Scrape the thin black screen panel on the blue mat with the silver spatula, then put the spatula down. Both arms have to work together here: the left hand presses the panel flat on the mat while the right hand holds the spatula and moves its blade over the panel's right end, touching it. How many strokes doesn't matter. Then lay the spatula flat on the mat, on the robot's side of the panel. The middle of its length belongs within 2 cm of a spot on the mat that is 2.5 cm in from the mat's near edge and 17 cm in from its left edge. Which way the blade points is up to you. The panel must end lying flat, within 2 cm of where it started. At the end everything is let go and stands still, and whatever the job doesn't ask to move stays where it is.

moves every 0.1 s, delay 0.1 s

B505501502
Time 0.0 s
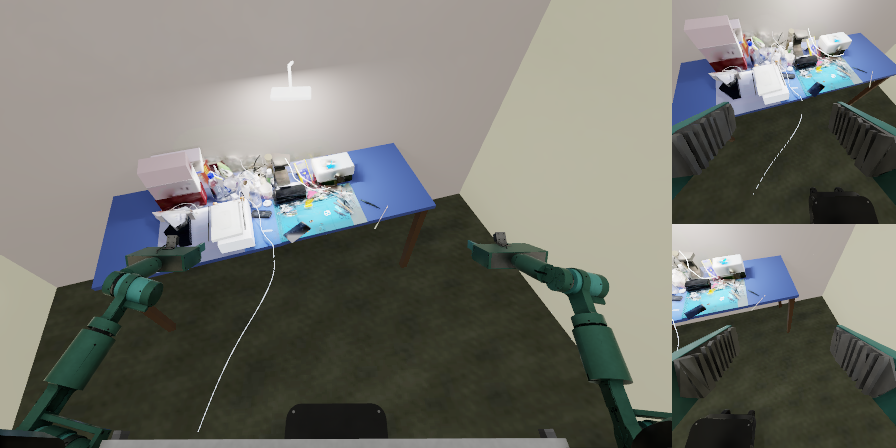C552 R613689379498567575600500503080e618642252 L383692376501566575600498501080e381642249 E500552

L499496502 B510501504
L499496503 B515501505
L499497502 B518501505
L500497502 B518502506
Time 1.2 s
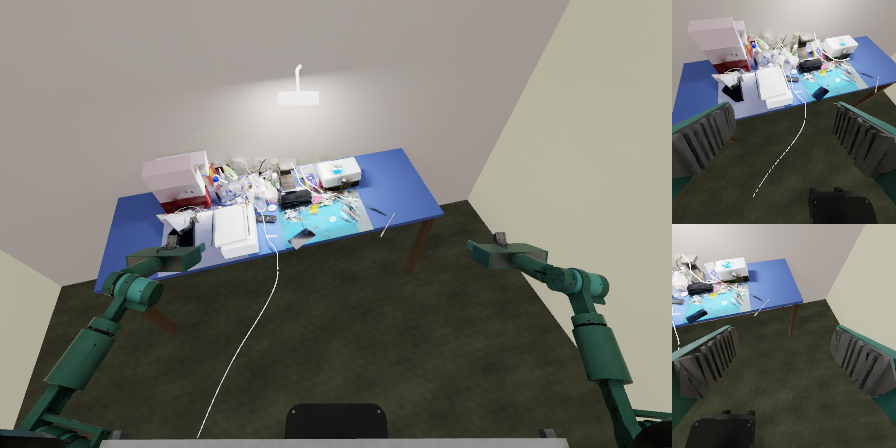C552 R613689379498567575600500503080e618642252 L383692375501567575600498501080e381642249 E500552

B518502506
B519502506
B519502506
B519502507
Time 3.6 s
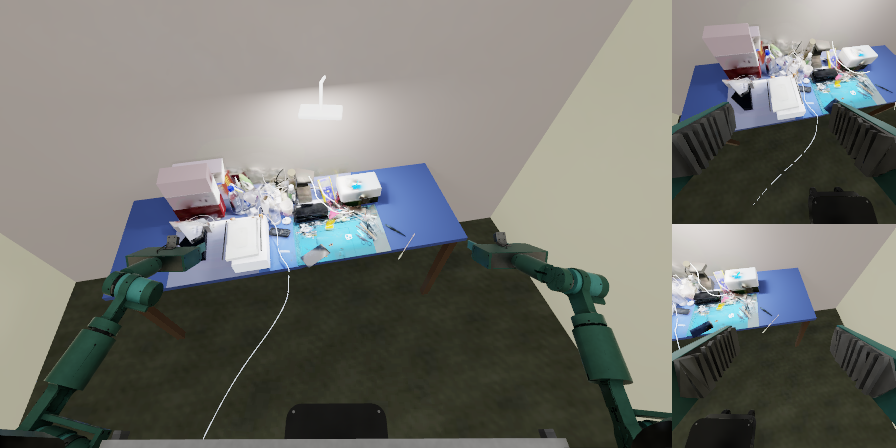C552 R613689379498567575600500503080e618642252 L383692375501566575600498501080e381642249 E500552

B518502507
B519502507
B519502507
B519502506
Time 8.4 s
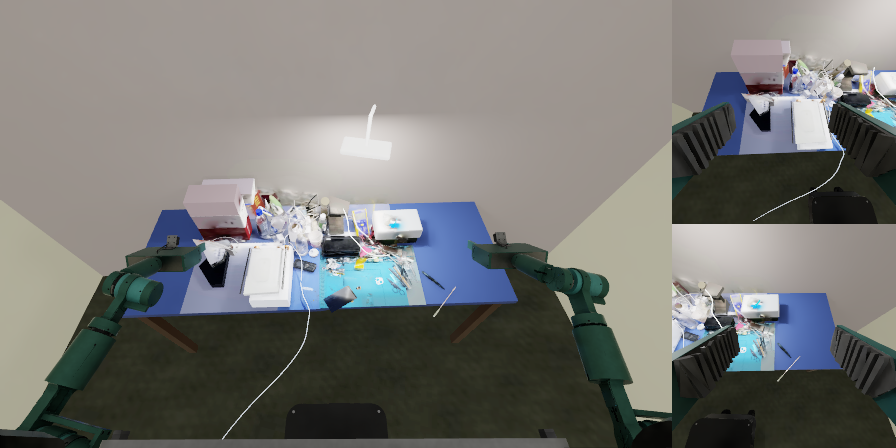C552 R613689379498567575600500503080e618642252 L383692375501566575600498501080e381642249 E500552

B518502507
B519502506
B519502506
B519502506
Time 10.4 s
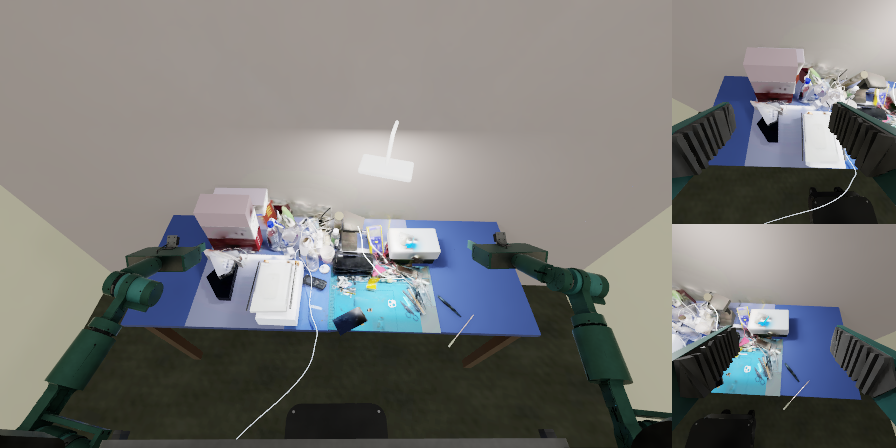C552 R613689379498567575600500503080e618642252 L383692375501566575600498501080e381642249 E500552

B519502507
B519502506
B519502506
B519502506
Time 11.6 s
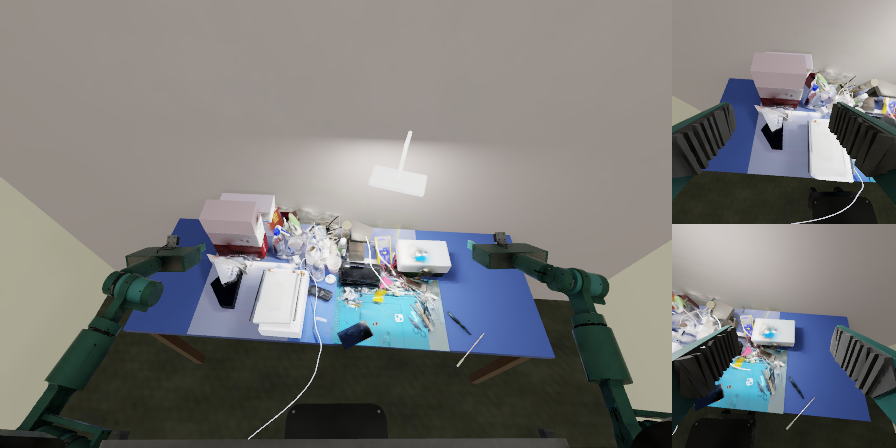C552 R613689379498567575600500503080e618642252 L383692375501566575600498501080e381642249 E500552

hold
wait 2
R501500498500497499500 L505500497500501500500
R501499496499494498500 L510499496500503500500
R503499490498488496500 L521499491500506500500
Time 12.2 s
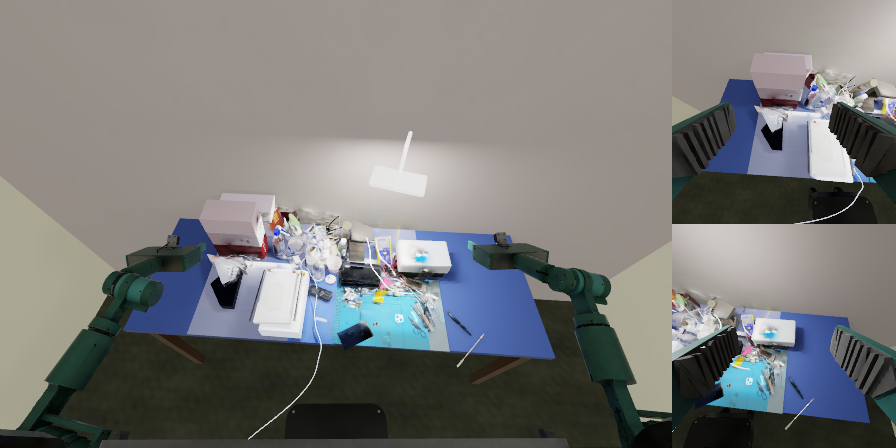C552 R613690378496567574600499506080e622641252 L385691375502566575600498500080e381642248 E500552

R505498485497482494500 L530499487499508500500
R507498480496476492500 L541499482499511501500
R508497478496472491500 L549497479499513501500
R509497476496471490500 L551498477499514500500
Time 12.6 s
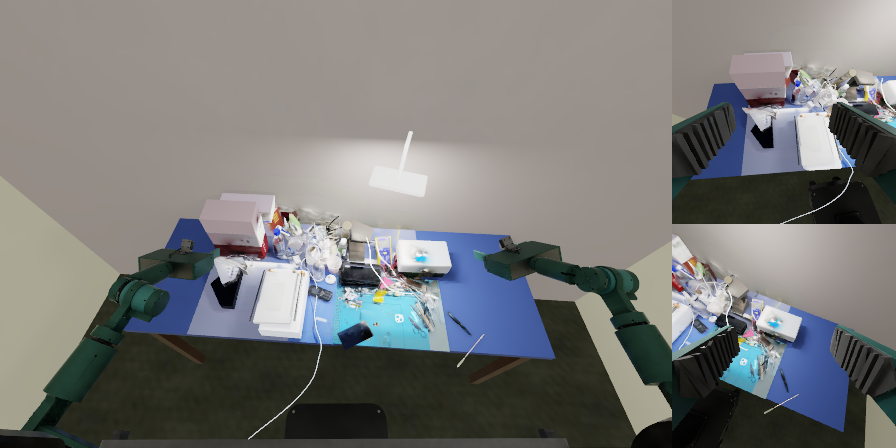C552 R614688371481571568593490537080e644633252 L400690370512567574599499485080e381642245 E500552

R509497475496471490500 L552498478499514500500
R509496475495470490500 L552498477499514501500
R509496475495470490500 L552497478499514501500
R509495476495471490500 L552498478499514500500
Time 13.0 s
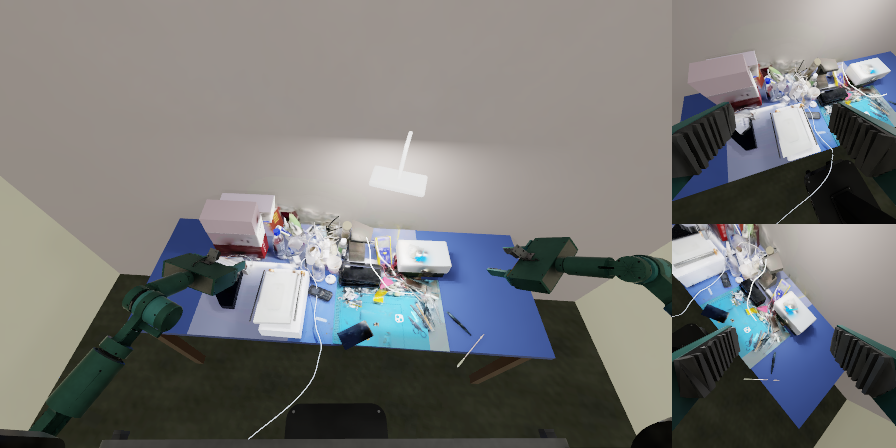C552 R618687361465579550564481575080e668616258 L422689360526568569593500464080e382641242 E500552

R509497475495471490500 L552497478499514500500
R509496476496470490500 L552497477499514500500
R509496476495470490500 L552497478500514500500
R509496476495471490500 L552497478500514501500
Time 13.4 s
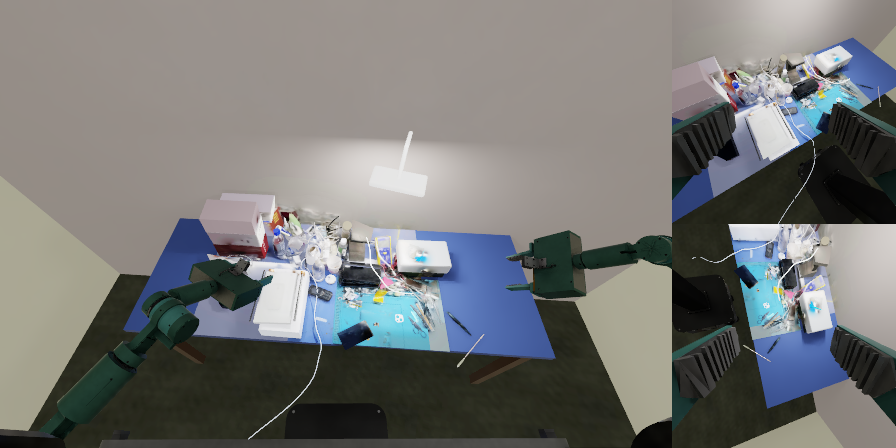C552 R621686349460588526520480596080e677603266 L445688350540569560583499445080e385641242 E500552

R509495477496471491500 L552497478499514501500
R509496477496471490500 L553496478499514500500
R509496477495471490500 L552496478499514500500
R509495479496472491500 L548497480499513501500
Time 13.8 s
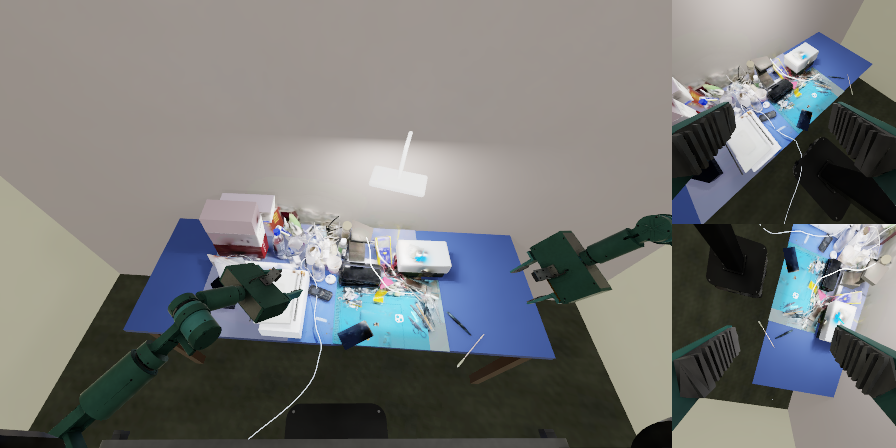C552 R625684338468595503473488595080e678596275 L468686341552570550570499428080e390642246 E500552

R508495481497475492500 L545497482499512501500
R506497484497480493500 L536497486500509500500
R505498488498484494500 L528497488500507500500
R503498493499490496500 L519499492500505500500e501499512
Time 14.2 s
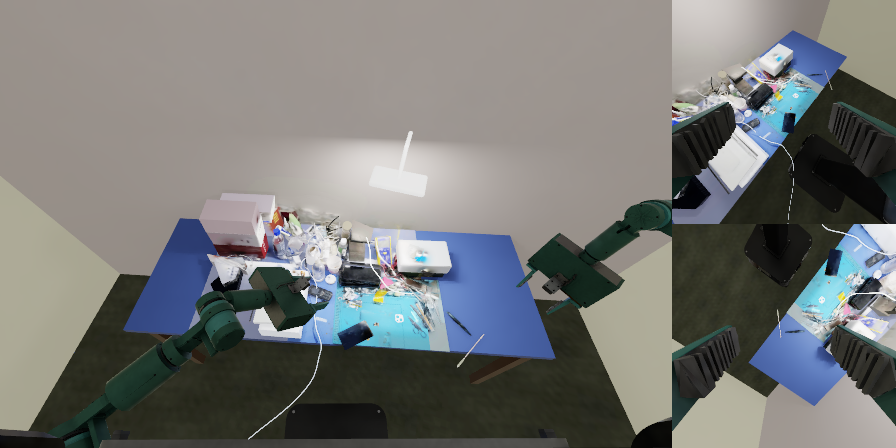C552 R629683330481597488440498580080e677593280 L486685334559570540557499418080e396641251 E500552

R502499496499494498500 L511499496500503500500e497499512
R501500498499497499500 L504500498
hold
hold
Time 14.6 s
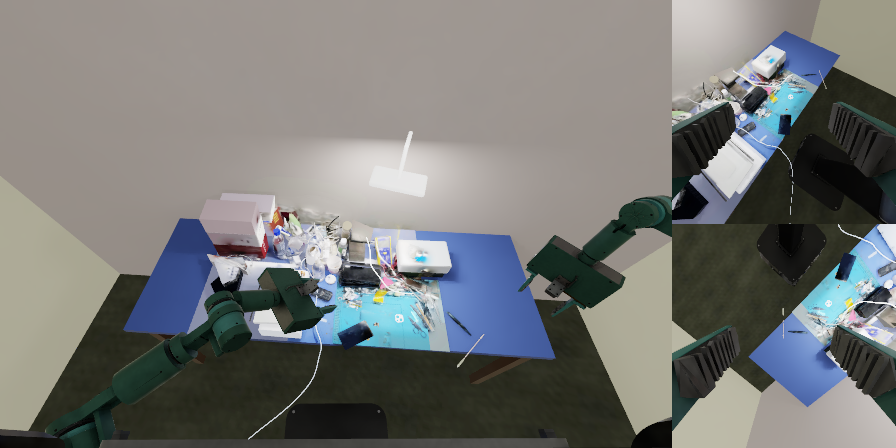C552 R629682328485598486434501575080e677594282 L491684332560570538554499416080e397641254 E500552

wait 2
R500507500e501506499 L500507500e500507501
R500514500e501513499 L500514500e500514501
R500517500e501517499 L500517500e500517500
R500517500e501517499 L500517500e500517500
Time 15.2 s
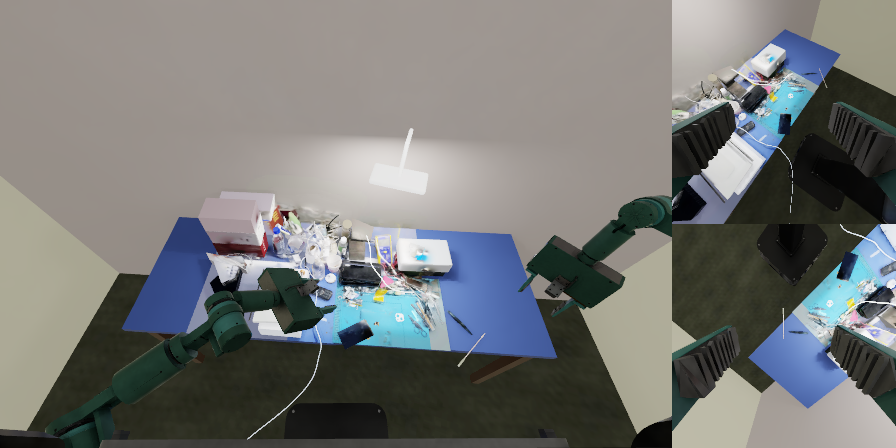C552 R629682328485598485433501575080e677593282 L491684332560571537554499416080e396641255 E500552

R500518500e501518499 L500518500e500518500
R500518500e501518499 L500518500e500518500
R500518500e501517499 L500517500e500517500
R500517500e500517499 L500517500e500517500
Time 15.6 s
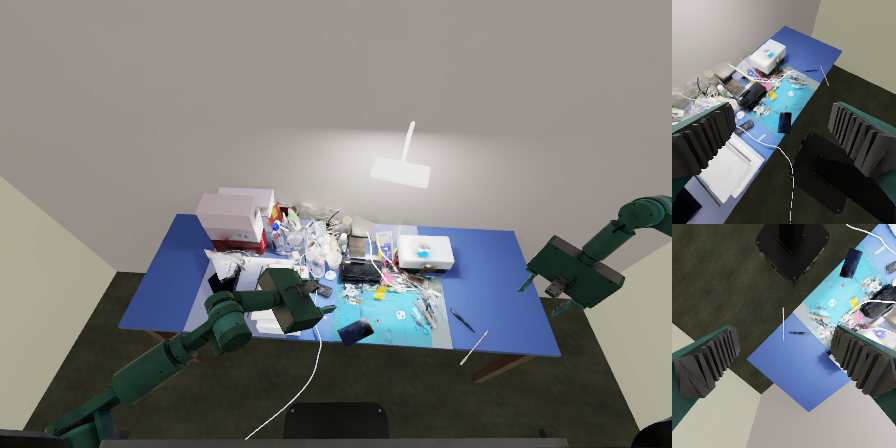C552 R629682328485598485433501575080e677593282 L491684332560571537554499416080e396641255 E500552

R500517500e501518499 L500518500e500518500
R500518500e501517499 L500518500e500518500
R500518500e500517499 L500517500e500517500
R500517500e500518499 L500517500e500517500
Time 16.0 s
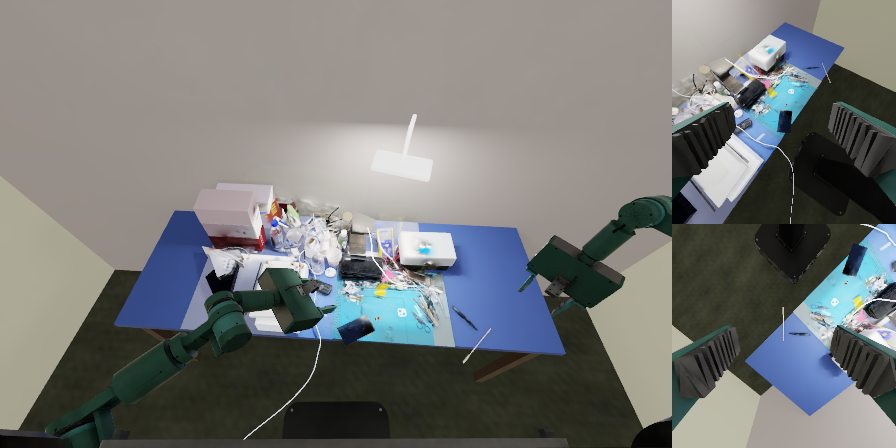C552 R629682328485598485433501575080e677593282 L491684332560571537554499416080e396641255 E500552

R500518500e501517499 L500518500e500518500
R499518501e501517499 L500518500e500518500
R500518500e501517499 L500517500e500517500
R500517500e501517498 L500517500e500517500
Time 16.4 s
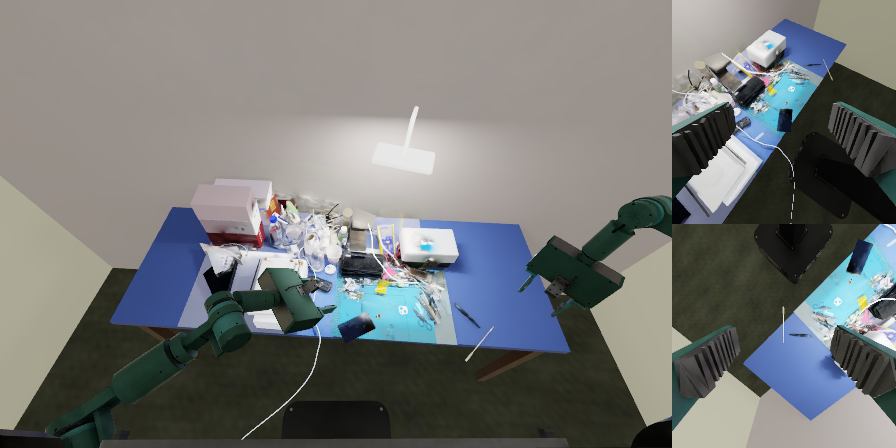C552 R629682328485598485433501574080e677593282 L491684332560571537554499416080e396641255 E500552

R500517500e501518498 L500518500e500517500
R500518500e501518499 L500518500e500518500
R500518500e501517499 L500517500e500518500
R500517500e501517499 L500517500e500517500
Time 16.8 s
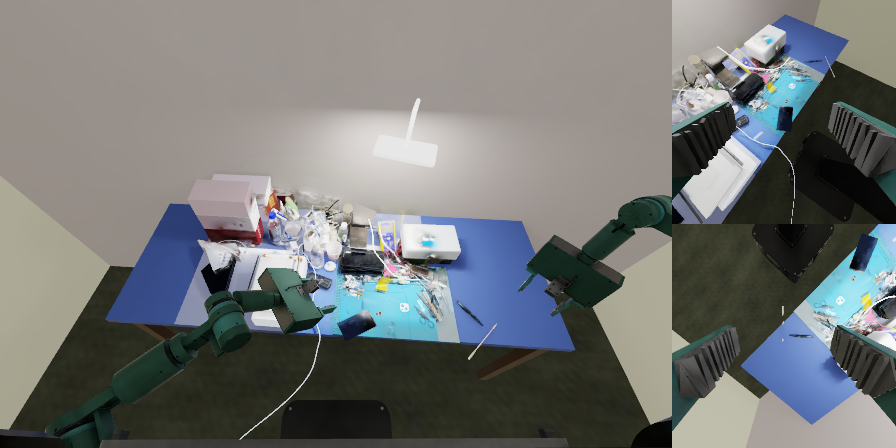C552 R629682328485598486433501575080e677593282 L490684332560571537554499416080e396641255 E500552

R500517500e501517499 L500517500e500517500
R500518500e501517499 L500518500e500518500
R500518500e501518499 L500518500e500518500
R500517500e501518499 L500518500e500517500
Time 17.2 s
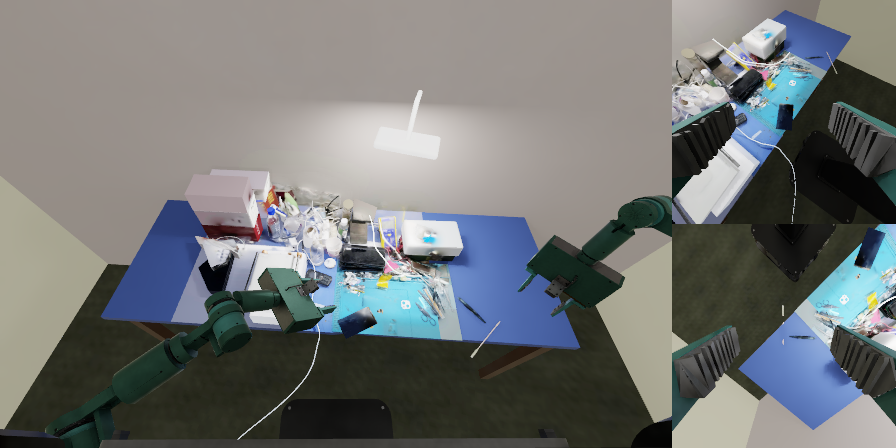C552 R629682328485598485433501575080e677593282 L491684332560571537554499416080e396641255 E500552

R500517500e501517499 L500517500e500517500
R500518500e501517499 L500517500e500517500
R500518500e501518499 L500518500e500517500
R500517500e501518499 L500518500e500518500
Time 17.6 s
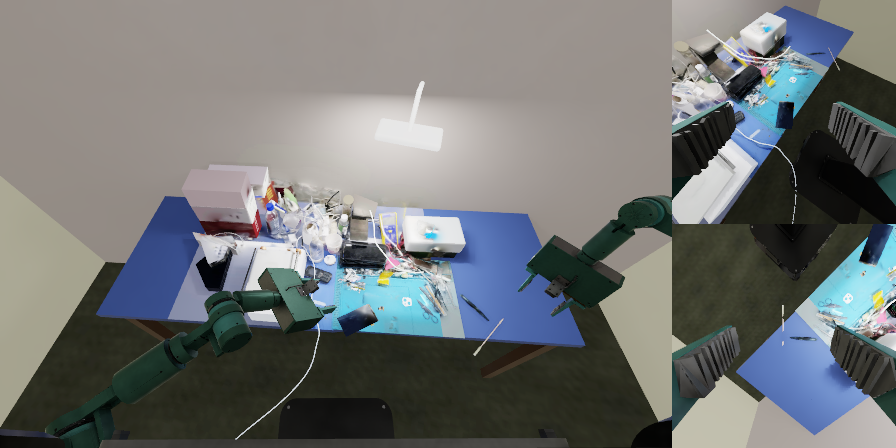C552 R629682328485598486433501575080e677593282 L491684332560571537554499416080e396641255 E500552

R499517500e501517499 L500517500e500518500
R500518500e501517499 L500518500e500517500
R500518500e501518499 L500518500e500517500
R500517500e501518499 L500518500e500518500
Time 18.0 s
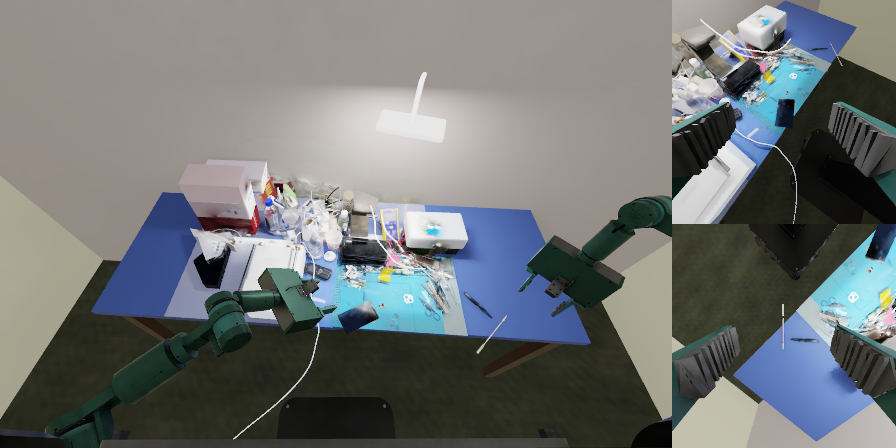C552 R629682328485598485433501575080e677593282 L491684332560571537554499416080e396641255 E500552

R500517500e501517499 L500517500e500518500
R500518500e501517499 L500517500e500517500
R500518500e500517499 L500518500e500517500
R500518500e501517499 L500518500e500517500
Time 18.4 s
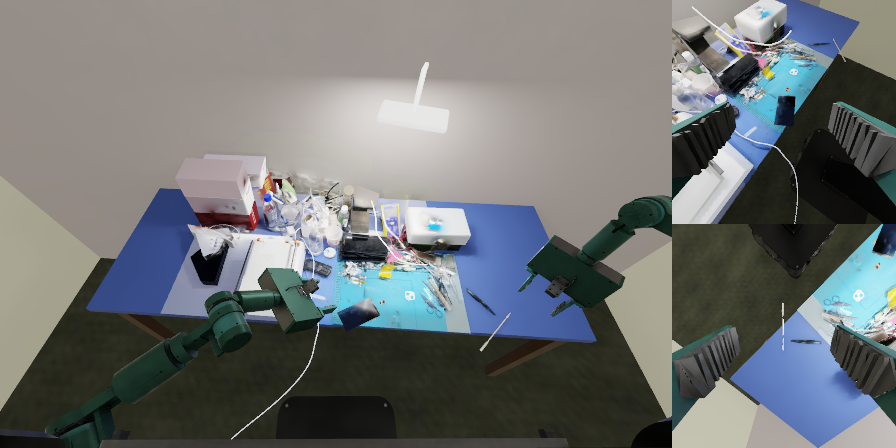C552 R629682328485598485434501575080e677593282 L491684332560571537554499416080e396641255 E500552

R500517500e501518499 L500518500e500518500
R500517500e501518499 L500517500e500518500
R500518500e501517499 L500517500e500517500
R500518500e500517499 L500518500e500517500
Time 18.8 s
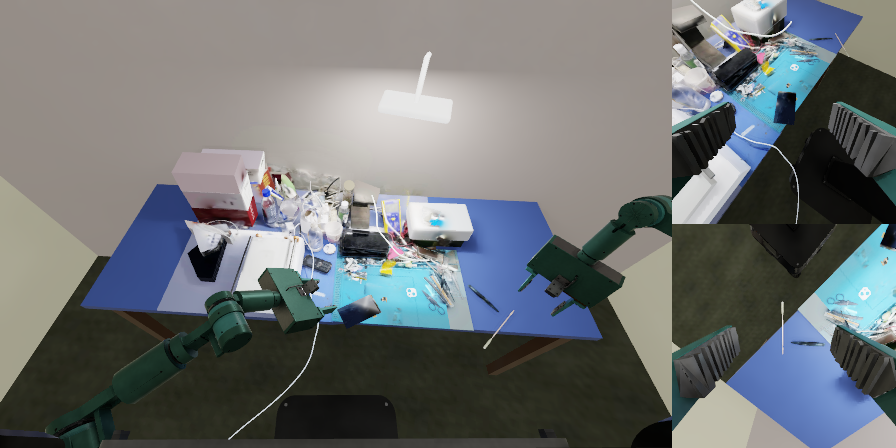C552 R629682328485598486434501575080e677593282 L491684332560571537554499416080e396641255 E500552

R500517500e500518499 L500518500e500517500
R499517500e501517499 L500517500e500518500
R499518500e501517499 L500517500e500518500
R500518500e501518499 L499518500e500517500
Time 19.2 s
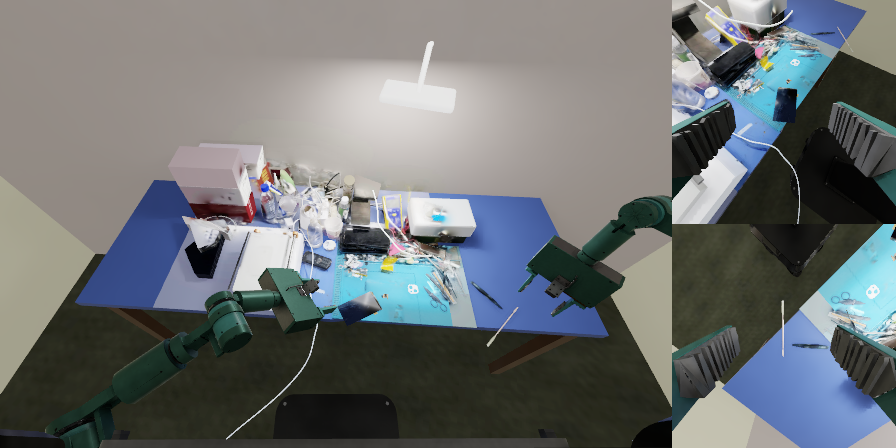C552 R629682328485598485433501575080e677593282 L491684332560571537554499416080e396641255 E500552

R500517500e501517499 L499518500e500517500
R500517500e501517499 L500518500e500517500
R500518500e501518499 L500518500e500518500
R500518500e501518499 L500517500e500518500
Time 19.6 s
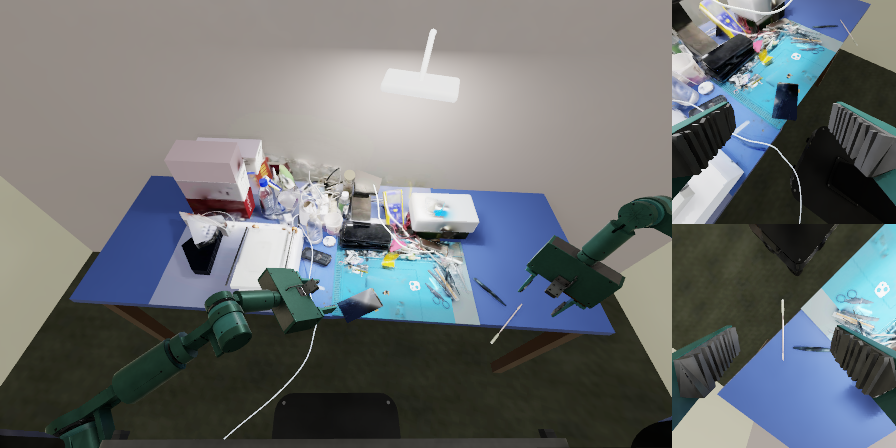C552 R629682328485598485433501575080e677593282 L491684332560571537554499416080e396641255 E500552

R500518500e501517499 L500517500e500517500
R500517500e501517499 L500518501e500517500
R500517500e501518499 L500518500e500517500
R500518500e501518499 L500518500e500518500
